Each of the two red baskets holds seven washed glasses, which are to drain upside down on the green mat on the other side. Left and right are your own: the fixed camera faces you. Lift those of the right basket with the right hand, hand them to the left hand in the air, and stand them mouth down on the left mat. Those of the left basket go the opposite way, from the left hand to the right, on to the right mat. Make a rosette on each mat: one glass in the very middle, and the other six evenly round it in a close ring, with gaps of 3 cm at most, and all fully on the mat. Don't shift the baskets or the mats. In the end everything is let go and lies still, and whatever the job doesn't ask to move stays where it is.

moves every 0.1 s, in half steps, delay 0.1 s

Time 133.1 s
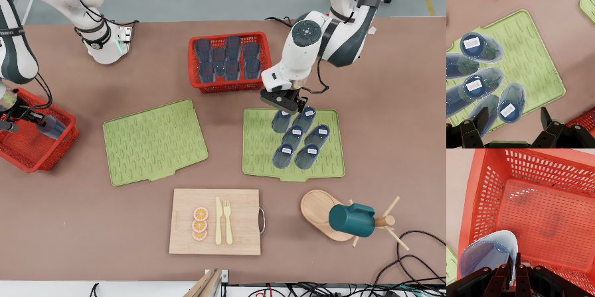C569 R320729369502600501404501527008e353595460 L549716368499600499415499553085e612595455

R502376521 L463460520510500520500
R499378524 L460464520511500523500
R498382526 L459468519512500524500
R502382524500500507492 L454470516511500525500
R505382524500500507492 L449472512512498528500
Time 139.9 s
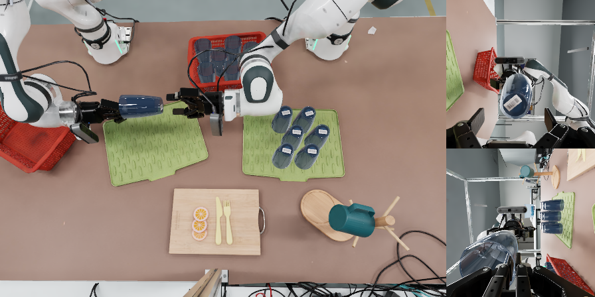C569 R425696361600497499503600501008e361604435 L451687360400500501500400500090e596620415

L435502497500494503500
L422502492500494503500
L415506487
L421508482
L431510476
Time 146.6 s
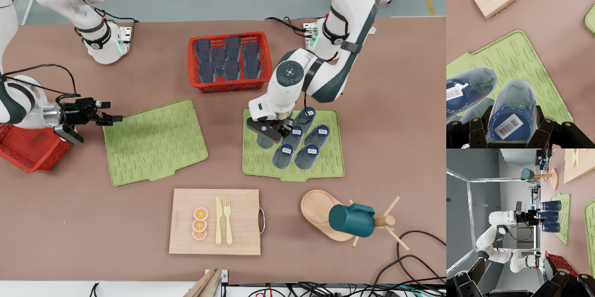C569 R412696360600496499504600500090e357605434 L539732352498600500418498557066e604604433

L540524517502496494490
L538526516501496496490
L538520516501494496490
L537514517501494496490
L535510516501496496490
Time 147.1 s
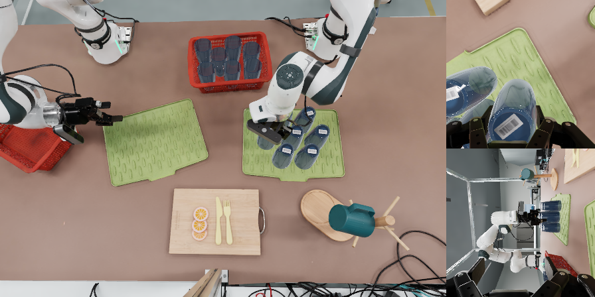C569 R412696360600496499504600500090e357605434 L540735352498600500418498558066e604605431

L535506516501496496490
L535506516502496494490
L537506517502496494490
L533504516501496496490
L525498513
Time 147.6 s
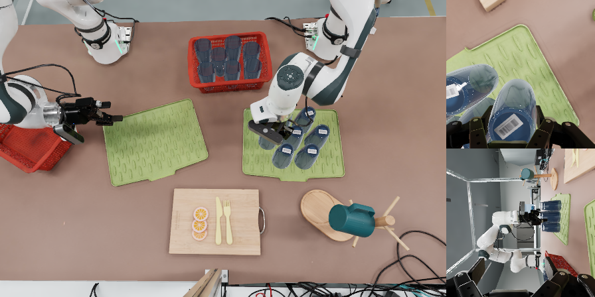C569 R412696360600496499504600501090e357605434 L542736352499600500418499557066e604605431

L517492507
L509486504
L503488502
L500492503
hold
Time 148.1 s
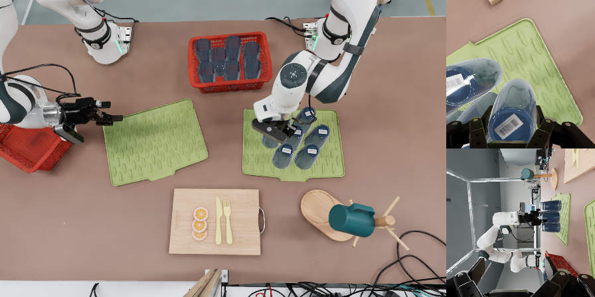C569 R412696361600496499504600501090e357605434 L544736354500600500417500556066e605604433

L497502500
L496504499
L496504499
L496504499
L497504498
L497504498
L498504496
L498504496
L497504498
L497504498
L497504498
L497504498
L497502498
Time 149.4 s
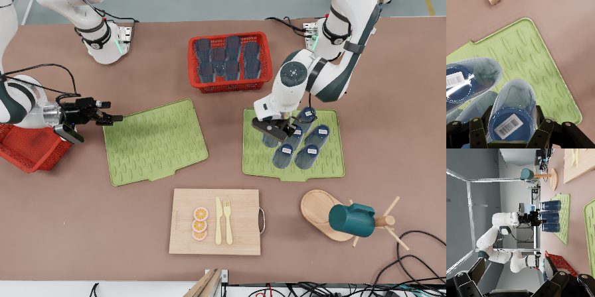C569 R412696360600496499504600501090e357605434 L545735354500600500417500556066e605604434

L498502496
L496500495
L498500496
L498498496
hold
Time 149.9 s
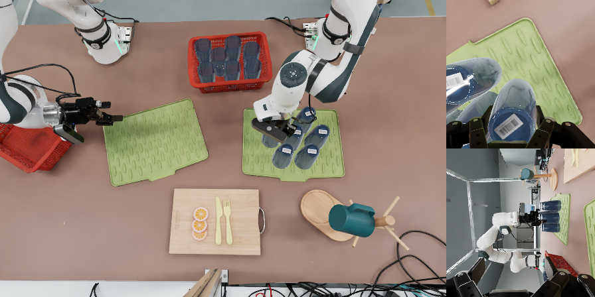C569 R412696360600496499504600501090e357605434 L544736354500600500417500556066e605604433

hold
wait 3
L500508500
L500516500
L500522500497500500490
L500524497
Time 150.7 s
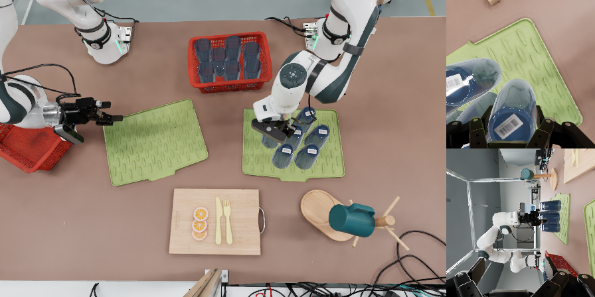C569 R412696360600496499504600501090e357605434 L544736354500600500417500556066e605604432

L500522500
L503520502
L503514502
L505510504
L506506502
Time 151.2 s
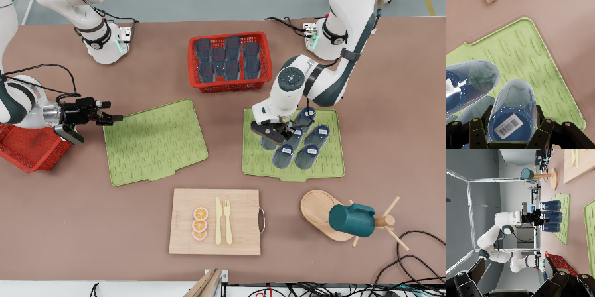C569 R412696360600496499504600501090e357605434 L543740353500600499417500556066e604606430

L506504502
L506502502
L506502502
L506500502
L506502502
L505500504498500499514
L505498504500500500514
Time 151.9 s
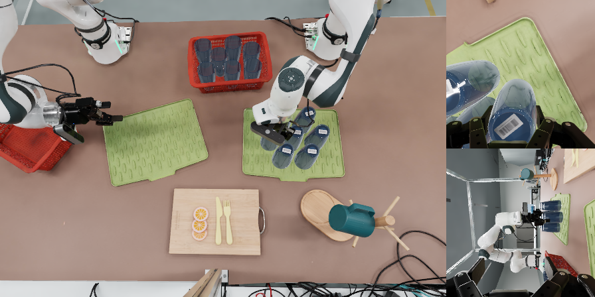C569 R412696360600496499504600501090e357605434 L544741353500600499417500556066e604606430

L502482504500500500514
L500466503500500500510
L502440504
L501416506
L502390514
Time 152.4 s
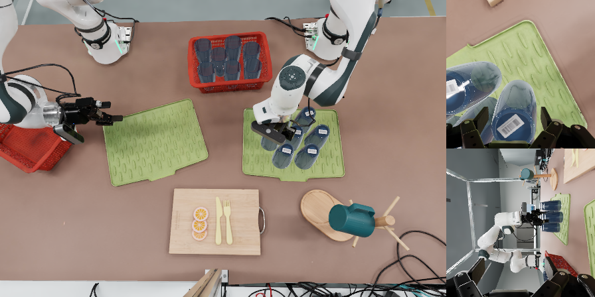C569 R412696360600496499504600501090e357605434 L544738352499600497417501556080e605605432

L498372523
L494376542504504501500
L492388558506508502500
L489416579506514502500
L490440595508518503500
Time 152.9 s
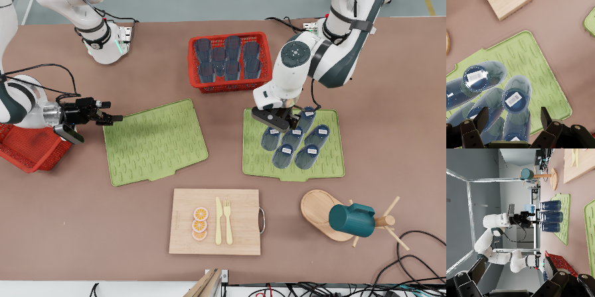C569 R412696360600496499504600501090e357605434 L543719354501600496417503556080e608599443

L491466607509522502460
L492480613507524500460
L490488615507526500460
L490492615506526502474
L490492612506524502492
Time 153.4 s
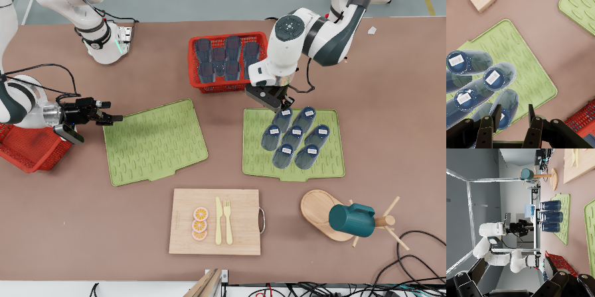C569 R412696360600496499504600501090e357605434 L540714370501600497424503565042e611595454

L492492608505524504500
L492490606503524502500
L490490605502526504500
L489490603502526504500
L489492603502526504500
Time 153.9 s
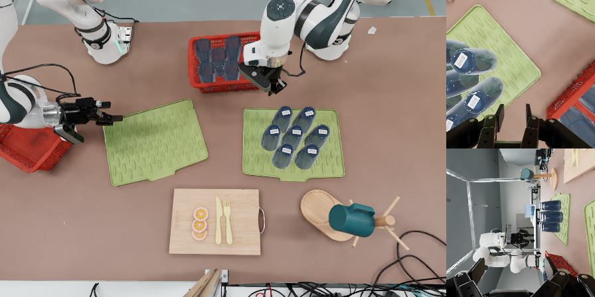C569 R412696360600496499504600501090e357605434 L538715388502600498433503574036e613594464

L489492603502524504500
L490492602504524505500
L488492601504524505500
L488492601502526504500
L488492601501526506500
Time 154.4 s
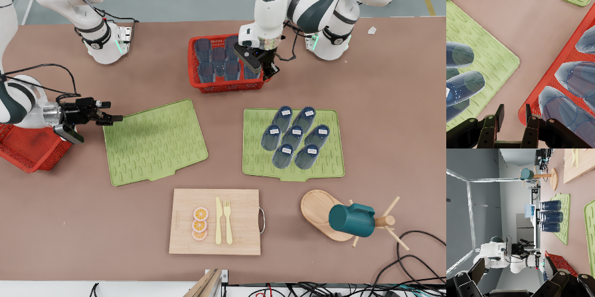C569 R412696360600496499504600501090e357605434 L535716405502600499443502582036e616593473

L488490601501526506500
L491490600502524504500
L492490598502524504500
L489492599502524504500
L491492600502526504500
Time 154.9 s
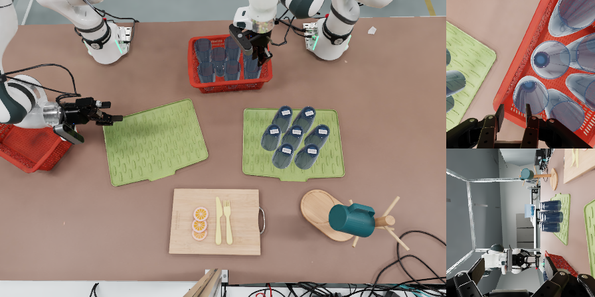C569 R412696360600496499504600501090e357605434 L532716423502600499454502589036e620594480

L491492600502526504500
L492492598504526505500
L491490597505524504500
L493490591503522502500
L495490571503518502500
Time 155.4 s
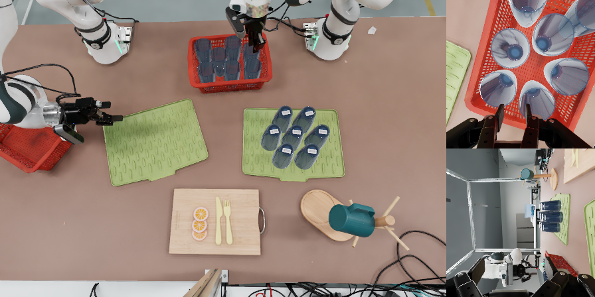C569 R412696360600496499504600501090e357605434 L529717440502600499466502594036e624594485

L498490563503514502500
L500490554503512502500
L501490550503510502500
L500490547503508502500
L503488540503506502500
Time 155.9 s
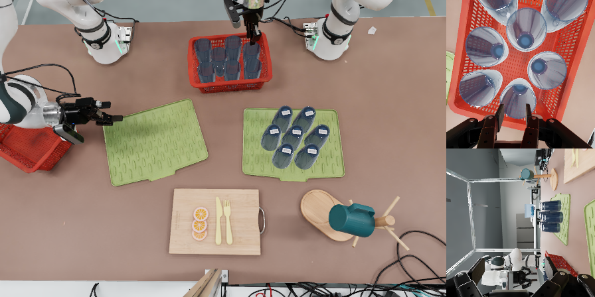C569 R412696360600496499504600501090e357605434 L527717449501600498473502596036e626595487

L503488537
L502488534
L502488534
L502490534
L502490534
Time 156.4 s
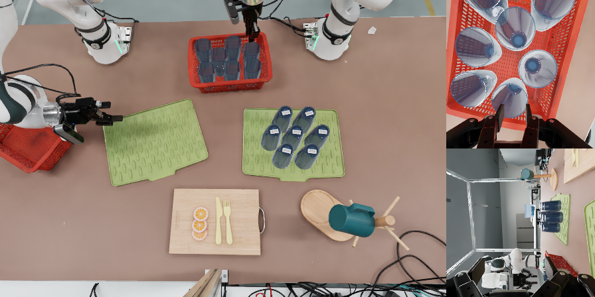C569 R412696360600496499504600501090e357605434 L526717453501600498476502597036e626595488

L504488528
L505488524
L506488519
L505488516
L505488516
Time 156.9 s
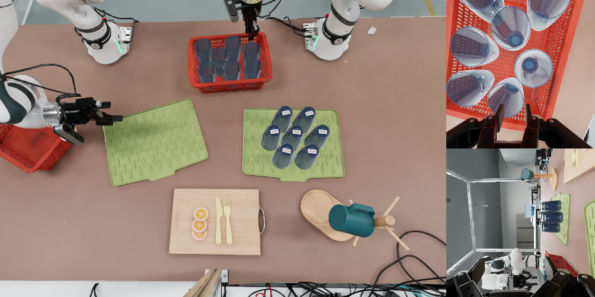C569 R412696360600496499504600501090e357605434 L526718455501600499476502597036e627595488

L507488515
L507490510
L506494505
hold
hold
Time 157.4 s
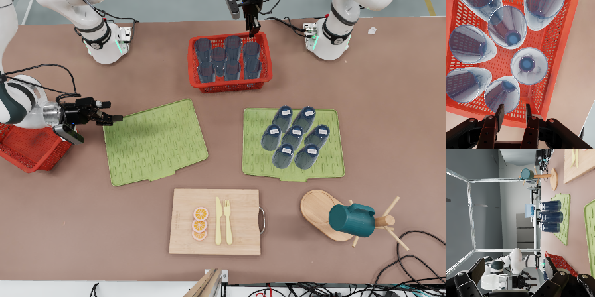C569 R412696360600496499504600501090e357605434 L527716457500600499474501597036e629596491

hold
L497504498
L496502499
L496502499
L496502499
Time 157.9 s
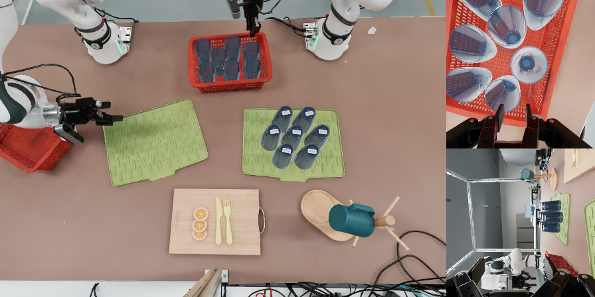C569 R412696360600496499504600501090e357605434 L527716457500600499475501597036e630596491

L496502499
L496502499
L496502499
L496502499
L496502499
L496502499
L496502499
L494502501
L494500501
L496500502
hold
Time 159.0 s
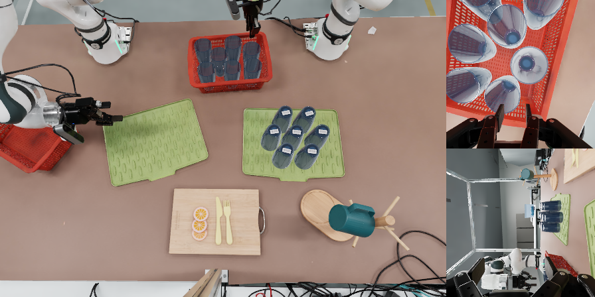C569 R412696360600496499504600501090e357605434 L527716457501600500475500597036e629596490

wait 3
R504500501 L500512500
R506500502 L499526502
R510500503 L499540502
R515498503 L499554502
R518498503 L500562503
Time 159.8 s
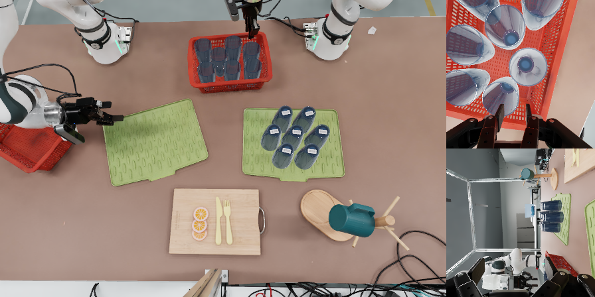C569 R412696361600496499504600501090e357605434 L526718457500600501476500597036e627595489

R520498503 L503564502
R524496505 L504564501
R525496506 L504562498
R528494506 L505560496
R528494506 L506558495
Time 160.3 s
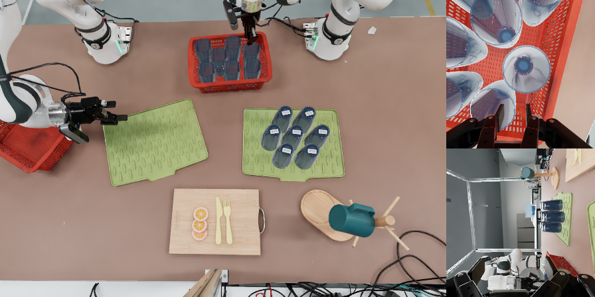C569 R416695361600496499504600501090e358605435 L526729458500600502476498597036e620594483

R528494506 L505550496
R530494507 L507542498
R530494507 L506528499
R531494505 L507516498
R531494505 L507510498494498501500
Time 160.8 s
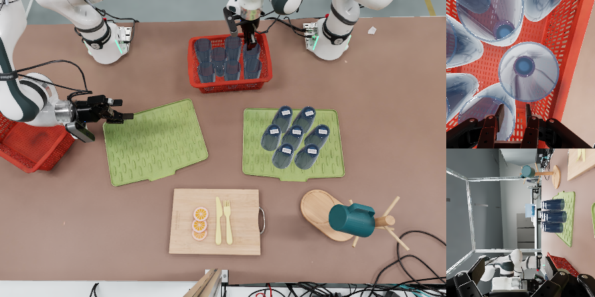C569 R422695362600496499504600501090e360604436 L526736458500600503476497597036e614594478

R531494505 L506506495493498500500
R531494505 L506504495493498500500
R531494505 L506504495493498500500
R531494505 L507504498494498501464
R528492506500500503500 L507504498496498499464
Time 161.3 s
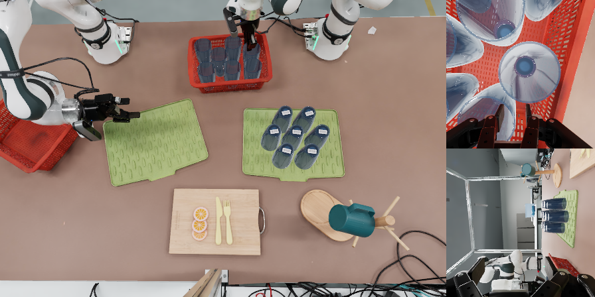C569 R428694362600496499504600501090e362603437 L526736458500600502476498597036e613594478

R528492506 L505502496497500500465
R529492504 L502500497497500500483
R531492505 L503498500500500500493
R531492505 L503498500500500500493
R531494505 L503484500500500500493
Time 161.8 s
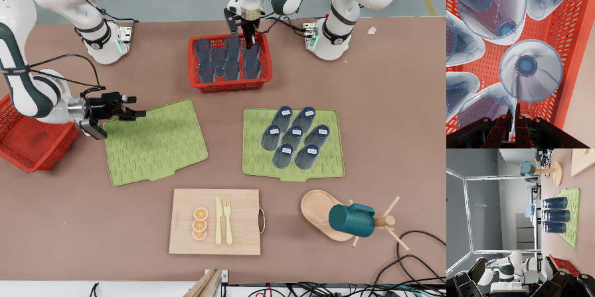C569 R433694363600497499503600501090e363602439 L526737457500600500475500597007e614594478

R531494505 L503468500
R531494505 L503440500
R531492505 L502412501
R528492506 L499388502
R525492503 L496372505
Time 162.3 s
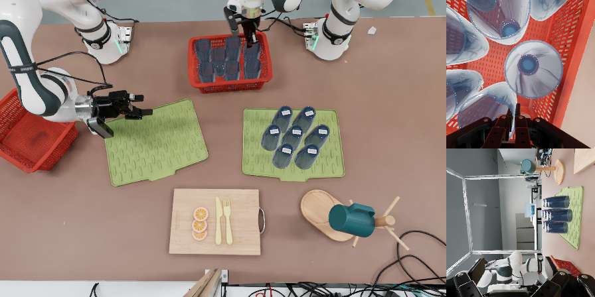C569 R439693364600497499503600501090e364602440 L527733457502600500474501596007e617594481

R522492504498500503500 L498376509
R520494503 L501376513502504504493
R520492503 L501380516505506504493
R520492503 L500380517506506502493
R522492504 L497380510508506503493
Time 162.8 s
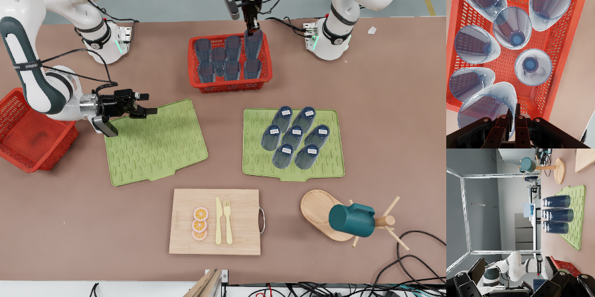C569 R443693364600498499502600501090e366601441 L527714455502600497473504596007e629596491

R524494505 L495382504508506503493
R522494504 L494396501508506503493
R524494505 L491410481511504508493
R526492505 L490418463515500511493
R529492504 L487436446522492521493
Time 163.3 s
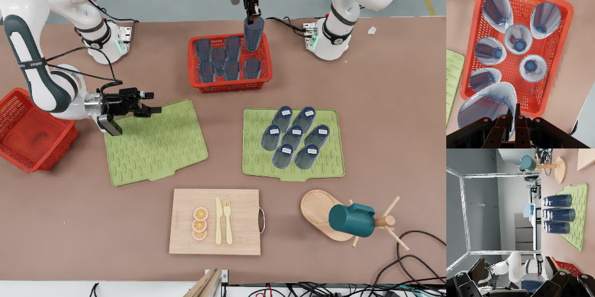C569 R447692365600498499502600501090e367601442 L525698452500600498472502596007e634597494

R532492504 L487448441529484528494
R532492504 L484458441533480536494
R532490504 L481466441532478541494
R532490504 L481472444531478542494
R530490502 L483474445531478542494
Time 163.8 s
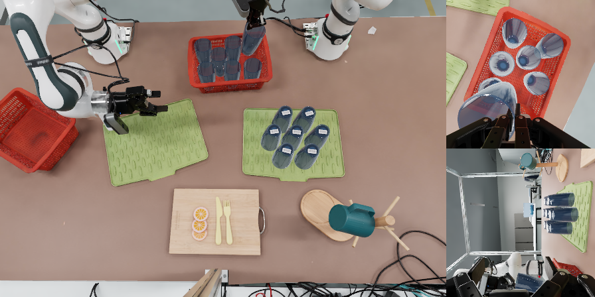C569 R453692366600498499502600501090e368601443 L523692439482598512459482590007e635597492

R530490502 L483474445531478542494
R532490501 L481474444530478544494
R532490501 L478474442530476544494
R534490500 L475476439530476544494
R534490500499500502500 L473478438531476542494
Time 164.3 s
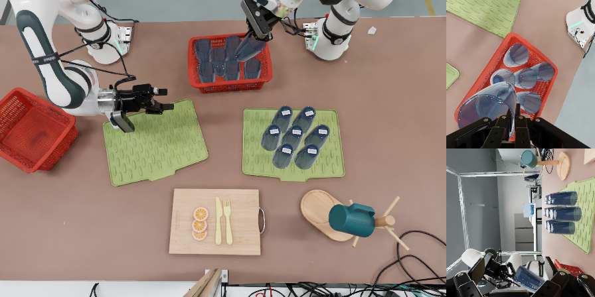C569 R458691367600498499502600501090e369601443 L521689427456587523452456575007e637596488

R536490499 L470480436531476542494
R534490498 L467480434531476542494
R534488498 L466480431530476544494
R535488496 L465480430528476543494
R536488494 L466480428528476543494
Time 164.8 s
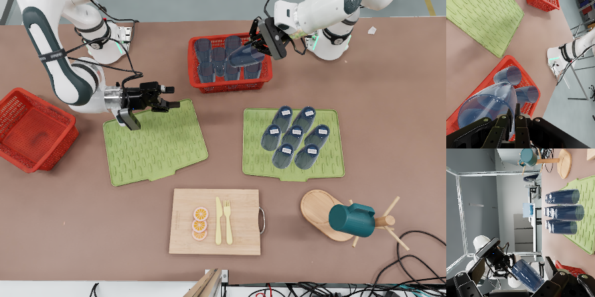C569 R464690369600499498501600502090e371600445 L519687415431568526453431555007e636595481

R538488493 L463478428528476543494
R538488493 L463474428528476543494
R539488491 L462470427527476545494
R539488491499498502500 L460466423527476545494
R539490491 L462466420526474546494
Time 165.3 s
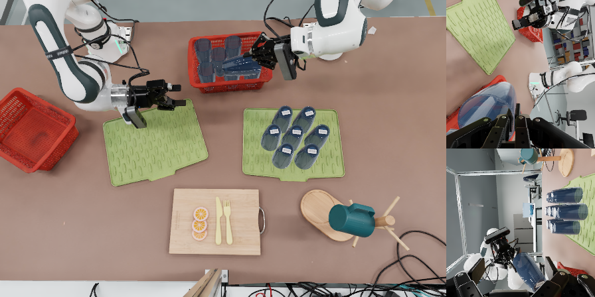C569 R469690370600499498501600502090e372600445 L517686403414546521462413532007e631593473

R539490491 L461468417526474546494
R539490491 L464468414526474546494
R536490492 L466470411524472545494
R534490490 L468470402521474543494
R532492491 L470470399516476539494
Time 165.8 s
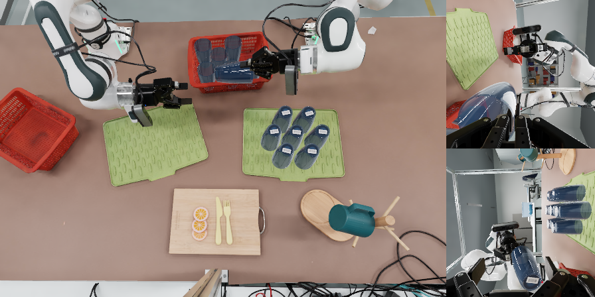C569 R474689370600500498500600502090e373600446 L513684391403520511481402508007e625593463

R525494489 L475472415509482532494
R521494488 L478474419502488521494
R519494487 L479474427498492516494
R519494487 L481468431495494514494
R519494487 L482468437495496514494
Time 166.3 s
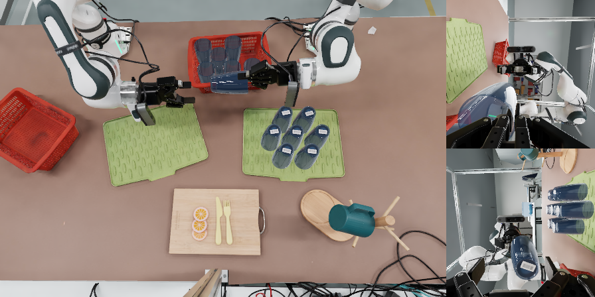C569 R477688371600500498500600502090e374600446 L510683380400509503491400499007e618594455

R518496486 L485472447496496512494
R518496486 L485474452497496510494
R518496486 L486476455497498510494
R518496486 L486474455499498512494
R519496487 L486474455499498512494
